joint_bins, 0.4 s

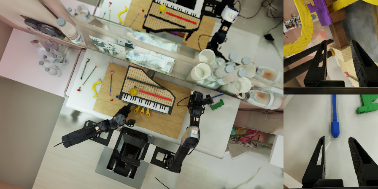R joints 8 136 -122 52 -34 54, 506 -347 56, 40 -51 -76, -78 -62 0, 34. L joints -46 88 -45 -12 26 88, 313 114 143, 82 -27 -50, -42 31 -85, 34. Camera 329 46 1296, 6 2 -100, 36 -93 0

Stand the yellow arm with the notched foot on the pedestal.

128 128 128 128 128 128 86 153 124 104 197 122 159 86
